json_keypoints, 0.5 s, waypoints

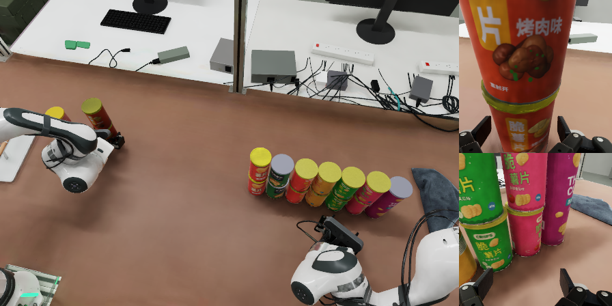R 416 -475 61, 76 -46 -47, -52 -86 0, 88. L 618 463 38, 85 21 -48, 24 -97 1, 88. Camera 34 -155 1083, 49 10 -86, 20 -98 0
{"right": {"points": [325.2, -420.4, 117.5, 443.9, -428.9, 61.3, 388.2, -521.2, 61.2]}, "left": {"points": [515.6, 437.6, 95.5, 631.0, 410.5, 38.4, 604.8, 515.3, 37.8]}}

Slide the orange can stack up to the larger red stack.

{"right": {"points": [325.2, -420.6, 117.6, 444.0, -428.7, 61.5, 388.2, -521.5, 61.2]}, "left": {"points": [515.8, 437.0, 94.1, 631.3, 409.3, 37.3, 605.5, 514.8, 37.2]}}
